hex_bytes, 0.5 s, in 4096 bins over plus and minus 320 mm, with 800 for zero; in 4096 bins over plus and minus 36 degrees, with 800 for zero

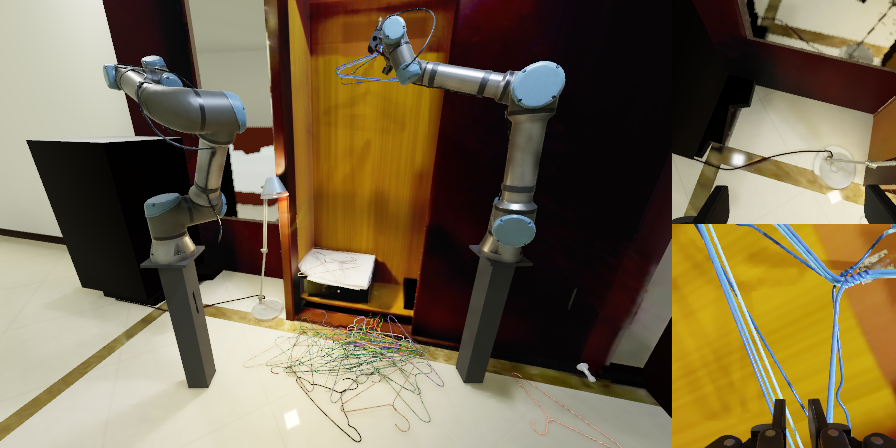R 240 -236 1319, 18 12 98, 45 -89 3, 18. L -701 67 1307, -2 87 49, 100 0 3, 88. Camera 1149, 0 35 94, 100 -1 0

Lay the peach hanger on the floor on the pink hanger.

6BC43B6EBAA98D2604CCE800800800800800800000
